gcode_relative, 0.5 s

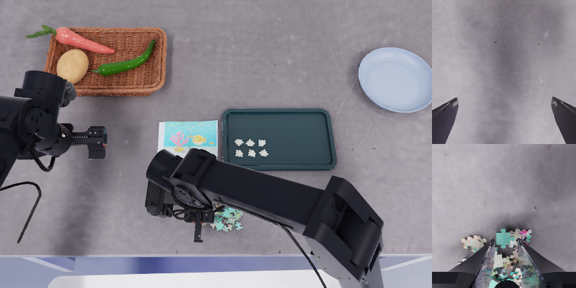R 226 6 25, 10 -5 -99, 99 -9 10, 21. L 312 264 139, 24 0 -97, -1 -100 0, 87. Camera -4 -3 848, 41 -2 -91, -3 -100 1

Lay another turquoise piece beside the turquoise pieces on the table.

T1 G91 G1 X0.1 Y-0.5 Z-5.5 A-0.2 B-0.1 C0.2 S21.2
T2 G91 G1 X0.0 Y0.0 Z0.0 A0.0 B0.0 C0.0 S87.8
